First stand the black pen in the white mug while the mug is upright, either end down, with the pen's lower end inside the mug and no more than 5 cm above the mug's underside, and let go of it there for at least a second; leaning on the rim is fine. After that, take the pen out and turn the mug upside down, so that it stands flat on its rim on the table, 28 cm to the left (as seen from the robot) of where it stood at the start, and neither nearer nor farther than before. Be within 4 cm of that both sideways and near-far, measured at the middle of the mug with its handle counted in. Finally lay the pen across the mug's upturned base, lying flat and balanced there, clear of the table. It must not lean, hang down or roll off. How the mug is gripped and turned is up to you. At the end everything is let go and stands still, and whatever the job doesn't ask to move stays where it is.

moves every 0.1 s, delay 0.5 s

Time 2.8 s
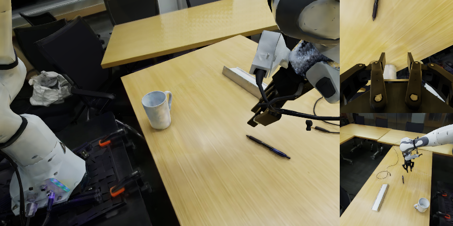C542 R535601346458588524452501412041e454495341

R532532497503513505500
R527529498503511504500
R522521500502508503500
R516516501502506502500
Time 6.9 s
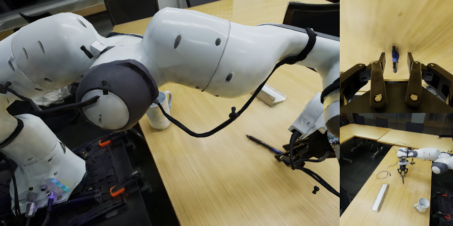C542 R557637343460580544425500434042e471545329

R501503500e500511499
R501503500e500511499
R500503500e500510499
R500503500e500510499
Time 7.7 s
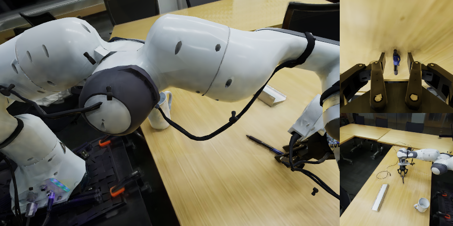C542 R557639343461580545425500434042e471548329

R500503500e499509497
R500501500e500507499
R500498500e500505499
R500498500500499500460e500505499
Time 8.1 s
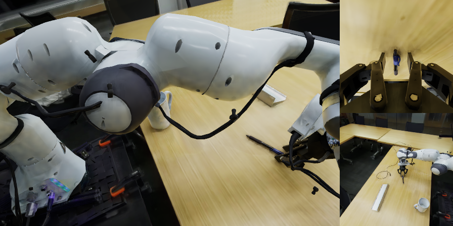C542 R557639343461581544425500434042e471548330

R500499500500499500460e500505498
R499499499500499500461
R499499499500499500471
R499500499500499500482e500505497
R500500499500499500485e500505497
R500500499500499500485
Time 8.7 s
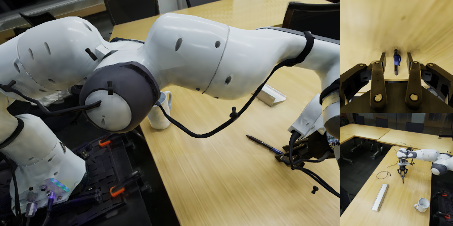C542 R557639344461581544425500434034e471548330

R500500499501500500485
hold
hold
hold
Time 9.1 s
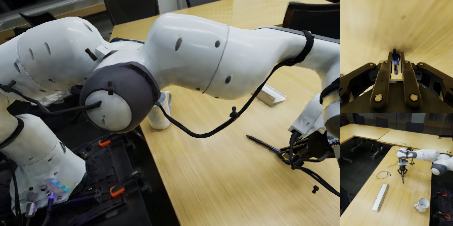C542 R557638343461581544425500433015e471548330

hold
R497487501
R494474502498500500490
R486458506496501499490
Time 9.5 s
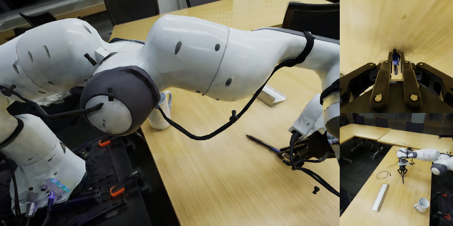C542 R557638343461581544426500433015e471548330

R484457507496501499490
R474444510494501499490
R460436513491503497490
R448430516487504495490
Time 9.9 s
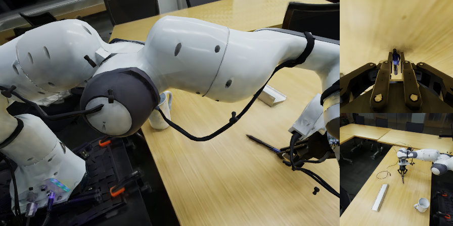C542 R557638343461581544426501433015e471547330

R447443513490504497490
R438466508494504503490
R426476507492507503490
R429469508488508498490
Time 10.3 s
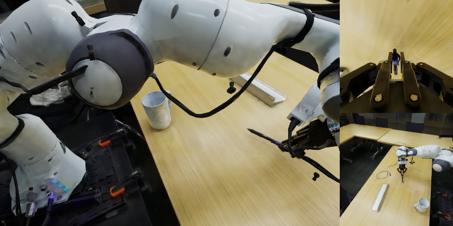C542 R558632345463583542425500434015e471537332

R429450515484509494490
R440449516488507494490
R437442519488507493490
R434442516487509492490
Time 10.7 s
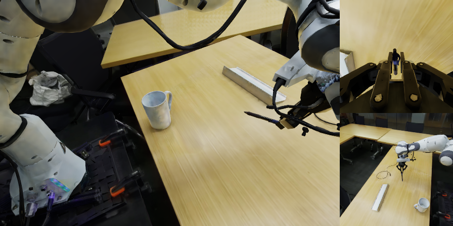C542 R554614351470590533424498435015e463509342

R444457508491508494490
R440454512491508493490
R437455513489508492490
R432453515485509490490
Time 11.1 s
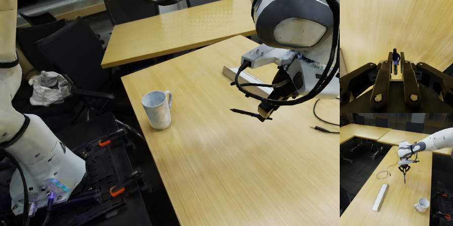C542 R543607355475595520421492439015e450492348

R442464513490507492490
R442470514492507492490
R443477511491507492490
R447482508491507493490
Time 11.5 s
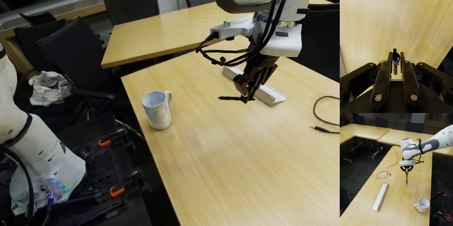C542 R534595360482598509418490444015e436479351

R444484513490507492490
R442486515488507491490
R445488512489507492490
R442488512488507492490
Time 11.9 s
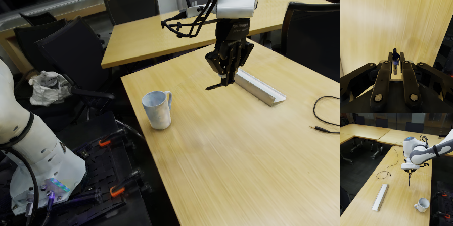C542 R521583365492599492413489452015e418470348

R441487509487508492490
R445488506488507493490
R444488506488507493490
R443487506487507493490
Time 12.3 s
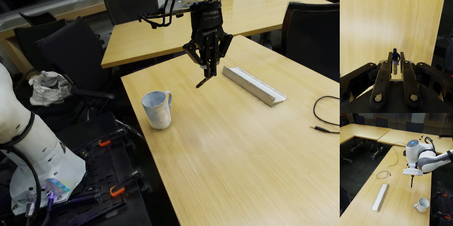C542 R511578371500598478410490458015e408467345

R448489503488507494490
R447492504487507493490
R448495504487507494490
R450498502488506494490
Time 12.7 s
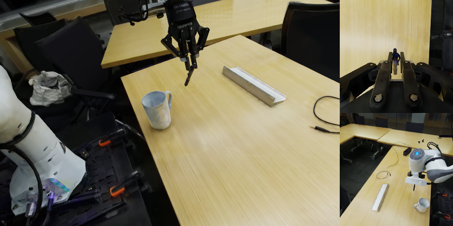C542 R501575377506594465407493464015e401465344

R454501501490505495490
R461504498492504496490
R468505495493504498490
R473506492495504499490
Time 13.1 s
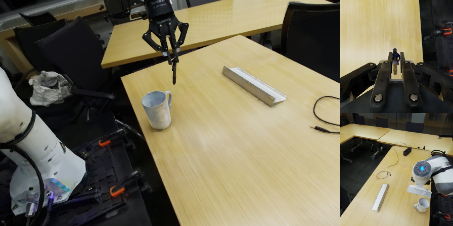C542 R488572383511586451404496471015e397465345

R477506491495503500490
R479506491496503500490
R480505491496503500490
R480504491496503500490
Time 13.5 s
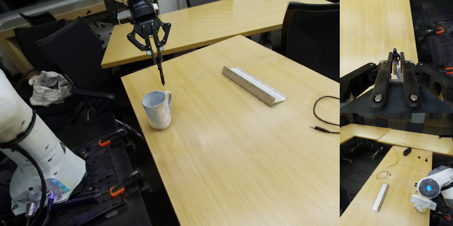C542 R477572388515580442403499474015e395465347

R480503491496502500490
R481503491497502500490
R484502490497502501490
R486501489498502501490
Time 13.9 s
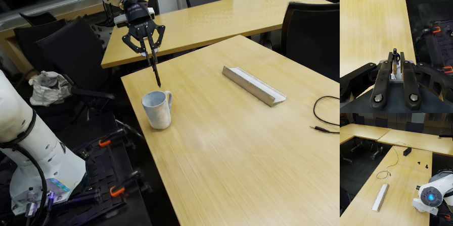C542 R473573390515578439403500476015e395465348

R488501488498502501490
R489501488
R489501488
R489500488
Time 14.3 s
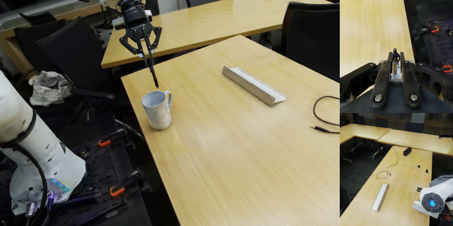C542 R471574391516577438403501477015e396465349

R490500489
R491500492
R494499494
R495498497
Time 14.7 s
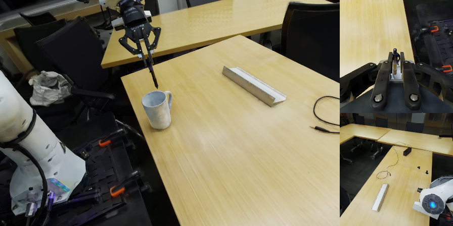C542 R470574391516576437403501477015e396465350

R497497498
R498498500
hold
hold
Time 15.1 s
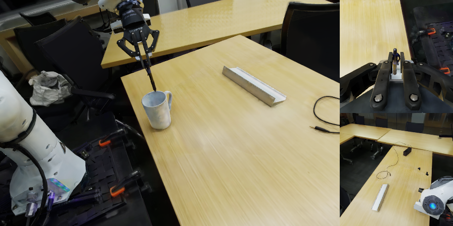C542 R468575389515575435402500478015e395465349

R501502501
R501502501
R501502501
R501502501
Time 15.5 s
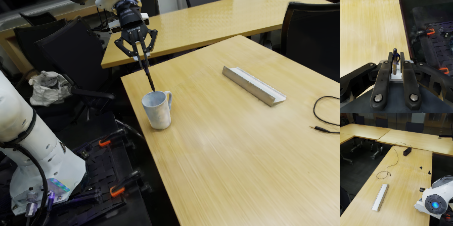C542 R467574388515575436402501478015e394465348

R501502501
R501502501
R501502502
R501512501
R501522501499499501490
R502535501498499500490
R502545500497500500490
R504536500497501498490
R506538500497501497490
R508537500497500496490
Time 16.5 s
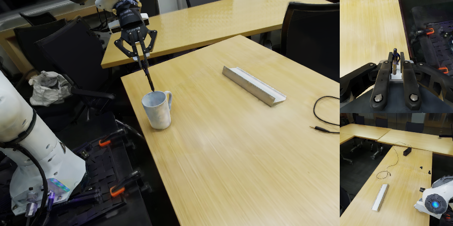C542 R467575388514575436402500479015e394465348

R508532500498500496490
R507530499498500496490
R507527499499500496490
R507524499499500496490
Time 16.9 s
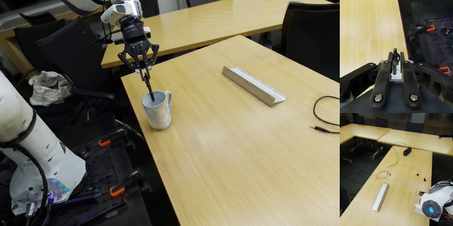C542 R466586387512575434402497478015e399466353

R507520499499500497490
R507517499500500497490
R507514499500500497490
R508512499500500496490
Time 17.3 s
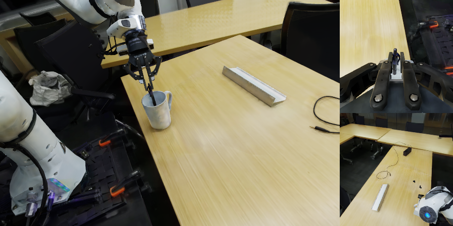C542 R466594387512573433403496478015e404468358

R508512498500500496490
R507512498500500496490
R507512498500500497490
R506509499501500497490
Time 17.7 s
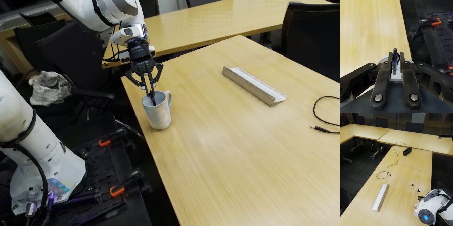C542 R466601387512572432403496478015e408469361

R507506499501500497490
R507503499501500496490
R507502499500500496490
R506502499500500496490
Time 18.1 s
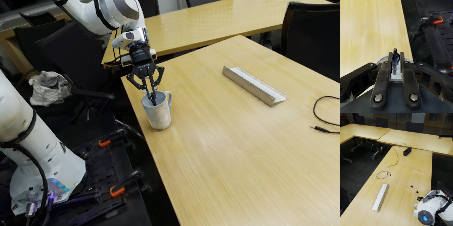C542 R466604387513572432403496478015e409470363

R506502499500500497490
R504502499
R502502500
hold
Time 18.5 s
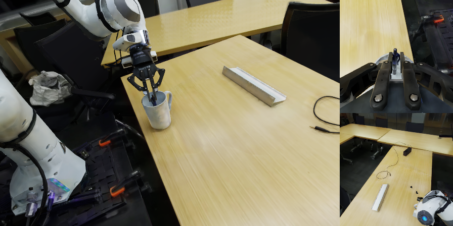C542 R466605387512572432403496478015e410471363

hold
R499500501500500500529
R500499501500500500529
R500499500500500500529
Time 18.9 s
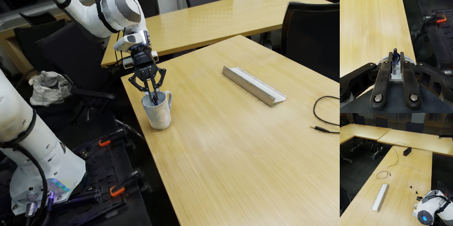C542 R468606386514572432402498478015e411471363

R500499500500500500520
R500499500500500500510
hold
hold
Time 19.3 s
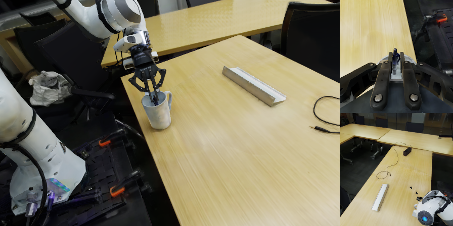C542 R468606387515572432402499478019e411471364

hold
hold
hold
hold
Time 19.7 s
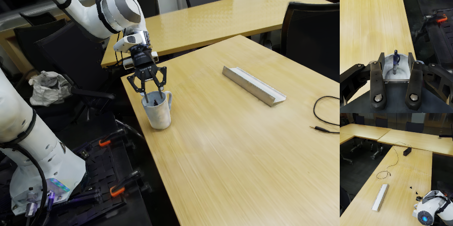C542 R468606387515572432402499478044e411471363

hold
R501498499506500501500
R501498498512500503500
R500496496518500504500
R498493493521500506500
R496491491522500507500
R495490491522499507500
R493491493516499505500
R493493495510498503500
R492496498505498502500
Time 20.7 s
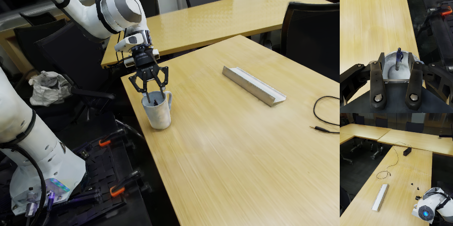C542 R469607388514579440402501479044e409469360

R493498500503498503500
R494500500503499503500
R495500501502499503500
R496499500
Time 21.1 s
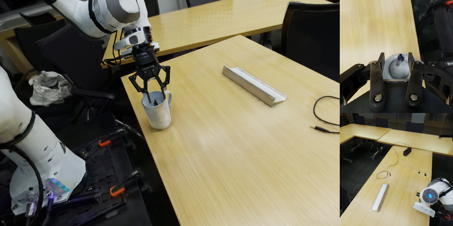C542 R470605386510589455402500480044e403466352

R498498499
R498498500
hold
hold
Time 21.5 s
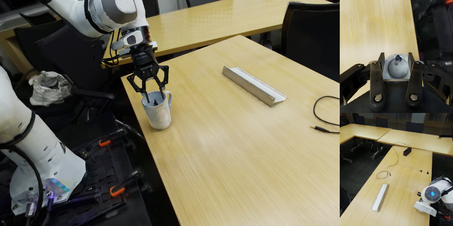C542 R469605385509590457402500479044e400466350

hold
hold
hold
hold
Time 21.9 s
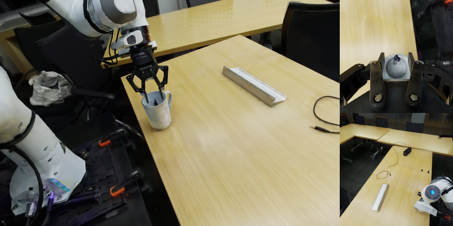C542 R468605385508591458402499478044e400466349

R501504500500499500500
R501507500500498500500
R501509501500497499500
R502508500500497499500
R503506500
R504504500
R504503500
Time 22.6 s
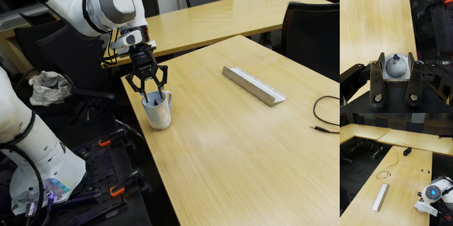C542 R468605385509591459402499478044e399465349

R505503500
R504503500
R503503500
R502503500
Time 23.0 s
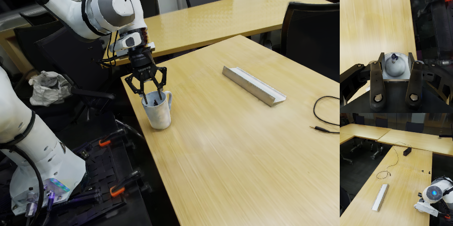C542 R467606386509591460403499477044e399465349

R502502500
hold
hold
R502499501
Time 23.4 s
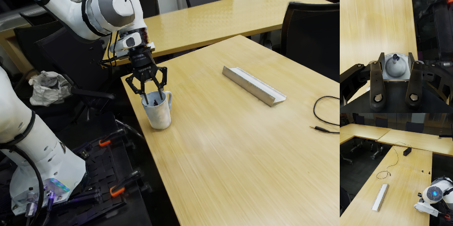C542 R468606385510591459403500475044e400466349

R502499501
hold
hold
hold
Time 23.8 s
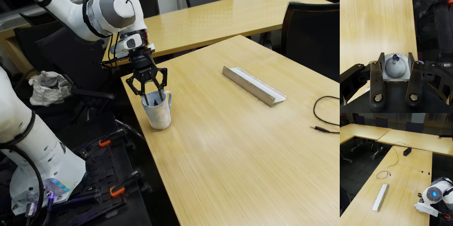C542 R468607385510591459403499474044e400466350

R499500500500500500460
R499500500500500500460
R499500500500500500460
R499500500500500500469
R499500500500500500480
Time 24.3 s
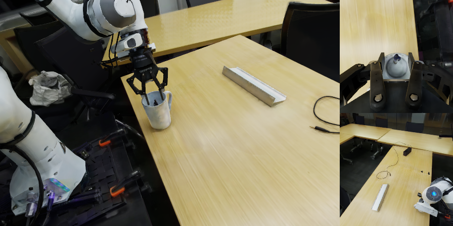C542 R468607386510591459403500475044e400466350

R499500500500500500489
R499500500500500500489
R499500500500500500489
hold
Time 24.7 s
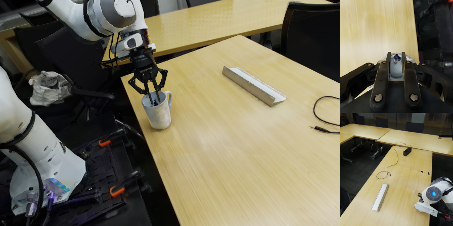C542 R468607385510591459403500475020e401466350

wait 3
R499488500
R499475501
R499457502
R497441504
R495429505
R493423505501498502490
R491422505501497503490
R490423505501497503490
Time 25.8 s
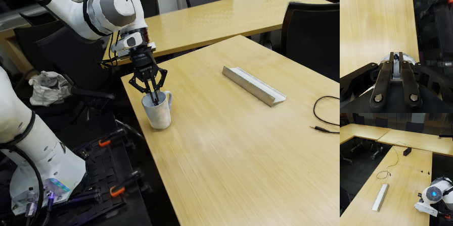C542 R468606386511591459403500475010e400466350

R490445504501497503490
R490468504502497504490
R490487502501498504490
R491496501501498505490
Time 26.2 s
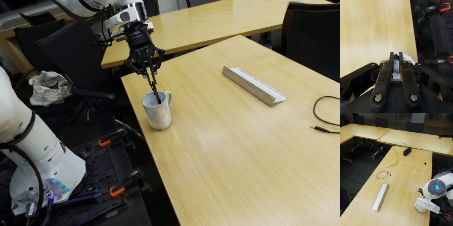C542 R470587387512590458403502477010e390465343

R492498502501498505490
R492498502501498505490
R494498502501498503490
R496497502
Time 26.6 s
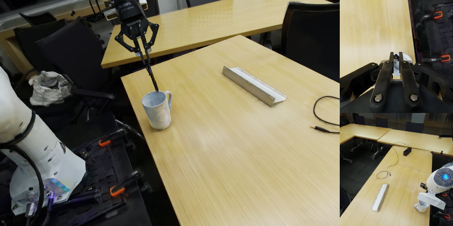C542 R470571388513590458403503477010e383465337

R498497501
R499497500
R500498499
hold
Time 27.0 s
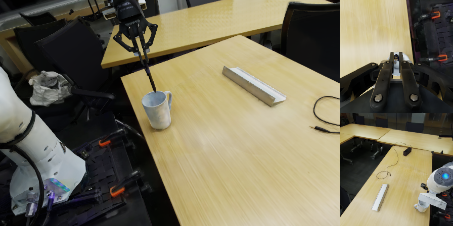C542 R468571388511590458403501476010e382465337

hold
hold
hold
hold
